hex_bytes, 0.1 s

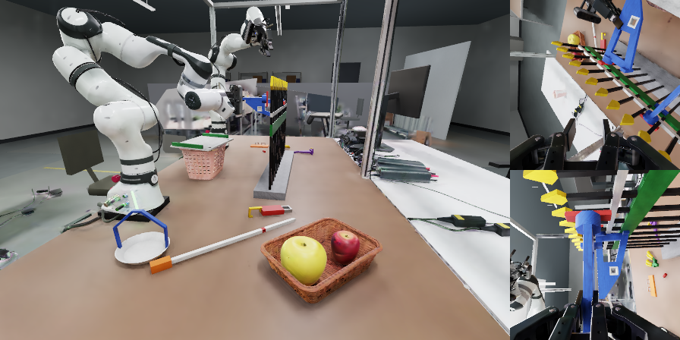R -68 38 1236, 48 0 88, -1 100 1, 13. L 78 -201 1426, 28 71 -65, -28 71 65, 39. Camera 454, 0 32 95, 100 0 0

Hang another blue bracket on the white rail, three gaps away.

804802804800800800FF28008008008008008008C6
